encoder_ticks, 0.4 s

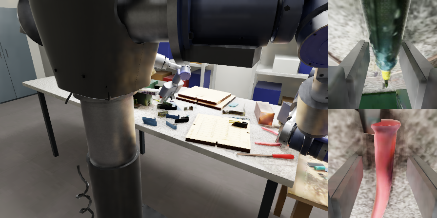R joints 131 -76 -66 -67 3 119 49, 529 -419 20, -15 14 -98, -85 -53 5, 35. L joints 20 88 2 -35 -55 92 49, 649 290 25, 12 54 -84, -98 22 0, 24. Camera -393 -412 503, 76 51 -39, 56 -83 1
3534,1186,1297,1288,2084,3407,2602,35,2279,3045,2067,1650,1420,3094,2601,24

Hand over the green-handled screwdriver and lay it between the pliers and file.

3542,1188,1296,1275,2083,3428,2602,34,2270,3047,2065,1646,1415,3105,2601,0
